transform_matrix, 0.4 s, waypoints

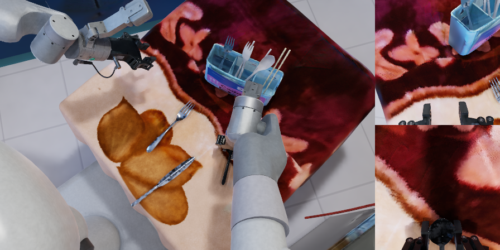R 457 -67 26, 3 1 -100, 60 -80 0, 28. L 409 224 170, 66 -13 -74, -20 -98 0, 33. Camera 218 -186 1020, 18 23 -96, 79 -61 0
right matrix: 0.802 0.597 0.028 0.457 0.597 -0.802 0.015 -0.067 0.031 0.005 -1.000 0.026; gripper: 0.028
left matrix: 0.726 -0.203 0.657 0.409 -0.153 -0.979 -0.133 0.224 0.670 -0.004 -0.742 0.170; gripper: 0.033

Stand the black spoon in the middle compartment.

right matrix: 0.738 0.516 0.435 0.483 0.470 -0.856 0.217 -0.039 0.484 0.044 -0.874 0.117; gripper: 0.021
left matrix: 0.726 -0.202 0.658 0.409 -0.152 -0.979 -0.132 0.225 0.671 -0.004 -0.742 0.170
